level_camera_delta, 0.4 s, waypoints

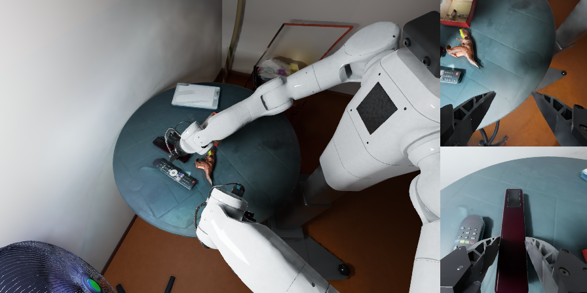R -198 728 469, -50 81 32, 55 1 84, 47. L 42 634 183, 16 93 33, 90 0 -44, 69. Camera 753, 0 82 57, 100 0 0

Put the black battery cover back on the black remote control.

R502511499500500499490 L500500501500501500501
